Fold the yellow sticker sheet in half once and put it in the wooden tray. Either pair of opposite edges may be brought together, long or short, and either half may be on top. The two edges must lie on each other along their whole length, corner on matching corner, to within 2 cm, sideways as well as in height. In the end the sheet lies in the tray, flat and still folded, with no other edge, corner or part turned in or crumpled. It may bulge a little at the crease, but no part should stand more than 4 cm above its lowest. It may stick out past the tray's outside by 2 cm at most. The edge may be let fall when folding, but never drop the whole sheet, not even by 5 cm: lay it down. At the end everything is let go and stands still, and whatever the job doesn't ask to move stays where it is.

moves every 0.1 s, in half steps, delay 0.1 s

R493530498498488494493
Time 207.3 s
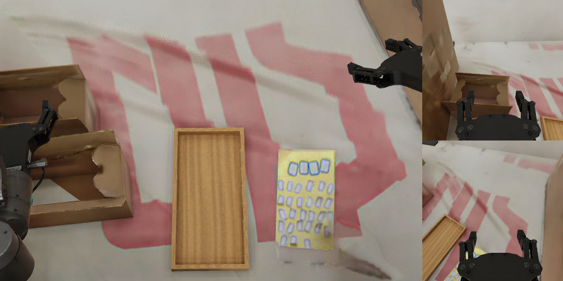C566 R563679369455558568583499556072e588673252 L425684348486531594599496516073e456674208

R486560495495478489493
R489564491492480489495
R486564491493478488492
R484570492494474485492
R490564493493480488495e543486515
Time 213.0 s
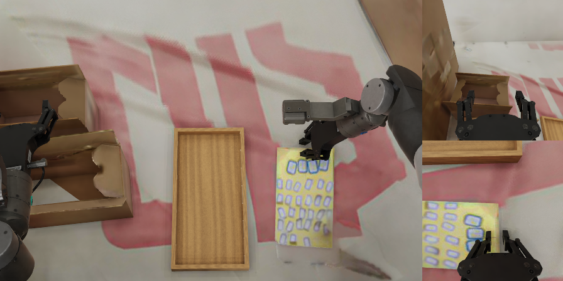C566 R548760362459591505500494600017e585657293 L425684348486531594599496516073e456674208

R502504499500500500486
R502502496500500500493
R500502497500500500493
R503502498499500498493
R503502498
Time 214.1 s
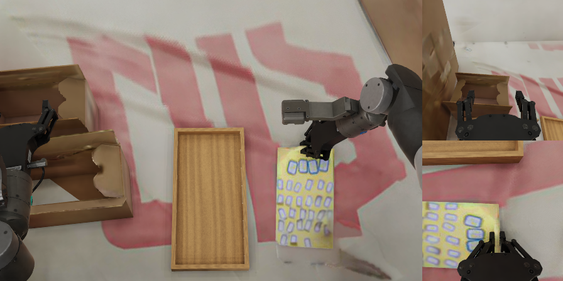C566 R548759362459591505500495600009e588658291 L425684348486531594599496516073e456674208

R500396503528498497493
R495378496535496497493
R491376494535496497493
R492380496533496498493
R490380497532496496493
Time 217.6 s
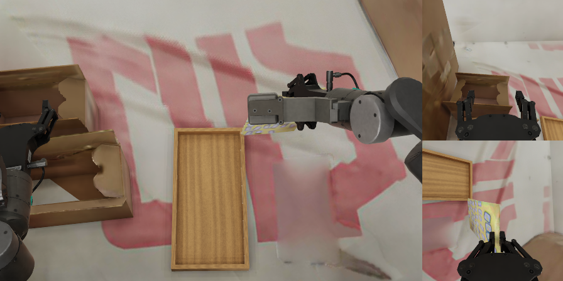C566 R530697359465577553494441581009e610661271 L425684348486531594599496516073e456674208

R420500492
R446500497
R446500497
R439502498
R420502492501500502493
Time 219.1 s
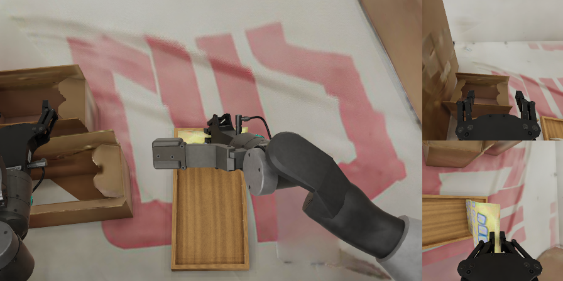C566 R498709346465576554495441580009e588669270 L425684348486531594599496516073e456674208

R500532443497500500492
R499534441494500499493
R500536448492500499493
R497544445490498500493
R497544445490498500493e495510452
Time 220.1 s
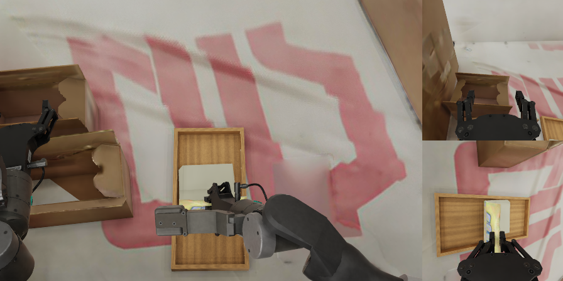C566 R498729322465584542494453588009e589673254 L425684348486531594599496516073e456674208

R497532482491498501492
R500532483490498500493
R502526489492500499493
R499520488493498500493
R499516491
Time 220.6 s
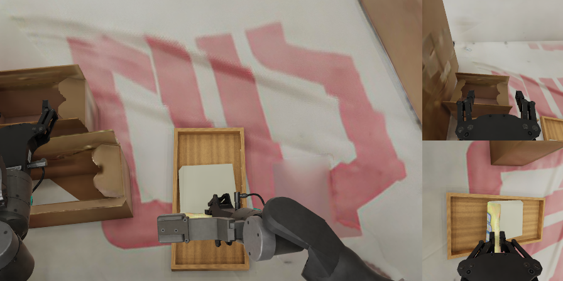C566 R498736318464586535493460591009e589673252 L425684348486531594599496516073e456674208

R500514493496500501493
R500514493
R498512494496500501493
R500512493
R498512494497498500492
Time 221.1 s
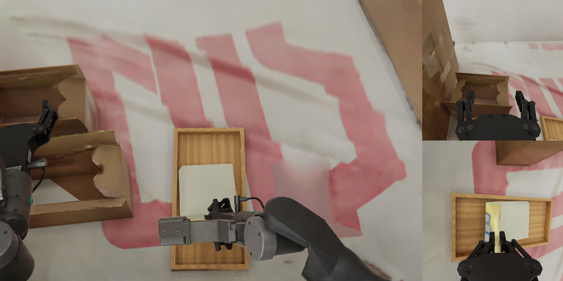C566 R498739316463587533493462592009e589673252 L425684348486531594599496516073e456674208

R499508496
hold
hold
hold
R493492528493500500493
R488484555487500499493
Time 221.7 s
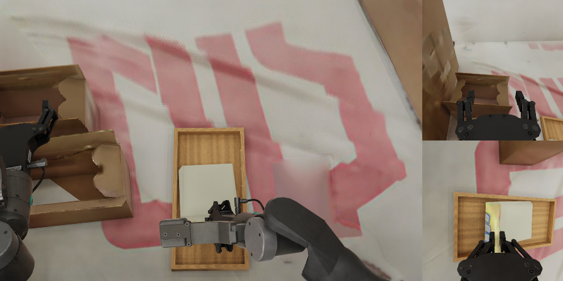C566 R498740316463588530491465593009e588673253 L425684348486531594599496516073e456674208

R489478570493502500493
R489488567491500501492
R491500569486498501493
R494498566490500500493
R498514561491500501493
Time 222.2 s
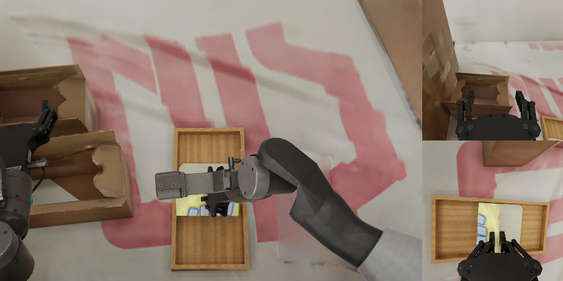C566 R496738331463591520491475596009e581671267 L425684348486531594599496516073e456674208

R497534557490498503493
R502534553491500501493
R500536544491500501493
R499538540492500503493
R501536536494502502492
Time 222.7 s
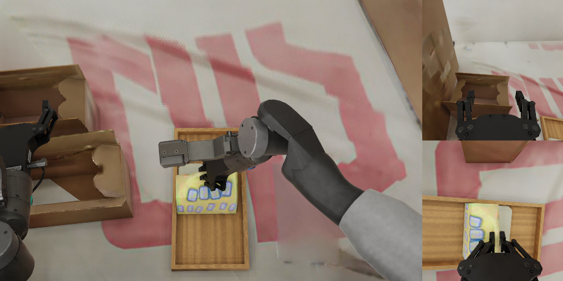C566 R495746343460591512489483598009e574668277 L425684348486531594599496516073e456674208

R502524523
R500520517498500501493e489484525
R499520516e492484526
R505520516499498498493
R504516512
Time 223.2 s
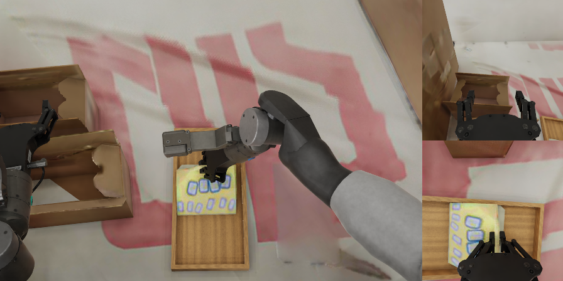C566 R495752348459591510490485598009e569664283 L425684348486531594599496516073e456674208

R497512510
R498510507
R498510507
R498508507500500503493
R498508507
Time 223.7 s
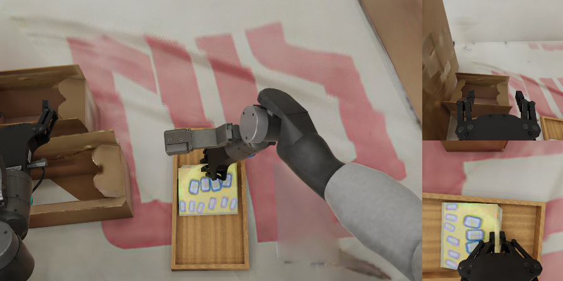C566 R495755350459591509489486598009e566662286 L425684348486531594599496516073e456674208

R499506506
hold
hold
hold
hold
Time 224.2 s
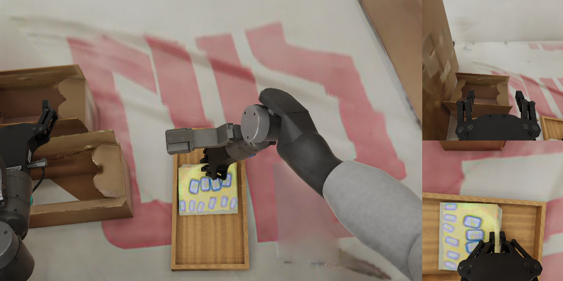C566 R495756350458590509490486598009e565661287 L425684348486531594599496516073e456674208

hold
hold
hold
R500500500500500500516
R500500500500500500516
R500500500500500500514
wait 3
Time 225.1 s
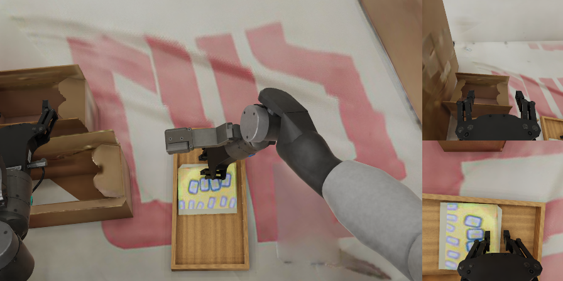C566 R495756351458590509490486598024e566662287 L425684348486531594599496516073e456674208

hold
R500478500500500500506
R500456500500500500506
R511420495500500500524
R518398484500500500521
R518384484503500500534
R516384481503498500523
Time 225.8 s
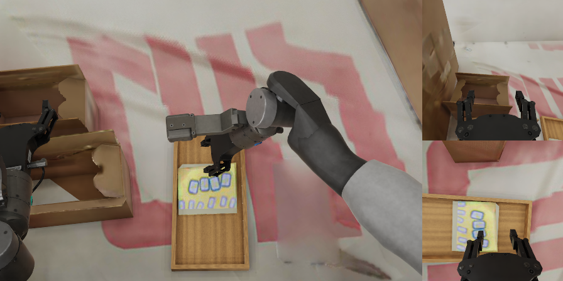C566 R497739349458591508490487599052e574664285 L425684348486531594599496516073e456674208

R509430489503498500514
R504478495e518496504
R505504494e510496503
R504504499
R501500502
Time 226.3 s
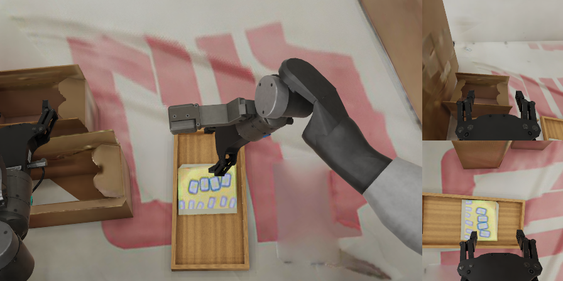C566 R499727347458590509490486598070e581664284 L425684348486531594599496516073e456674208

hold
hold
hold
hold
hold
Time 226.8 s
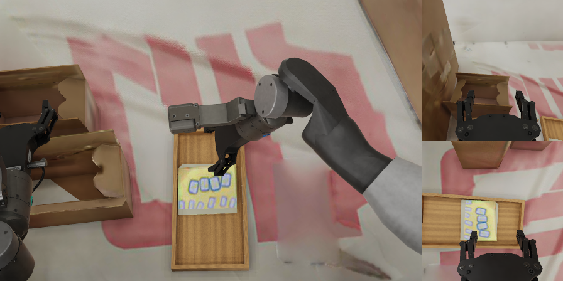C566 R498727347458590509490486598070e581663285 L425684348486531594599496516073e456674208

hold
hold
hold
hold
hold
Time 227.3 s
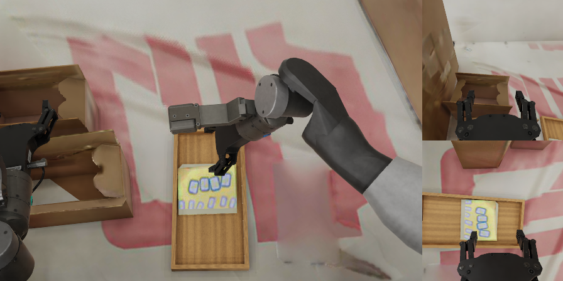C566 R499727347458590509490486598070e582663285 L425684348486531594599496516073e456674208

hold
hold
hold
hold
hold
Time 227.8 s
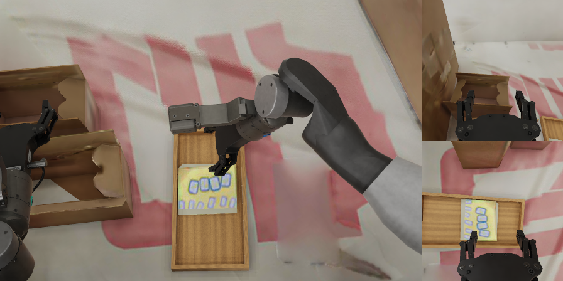C566 R499727347458590509490486598070e582663285 L425684348486531594599496516073e456674208

done
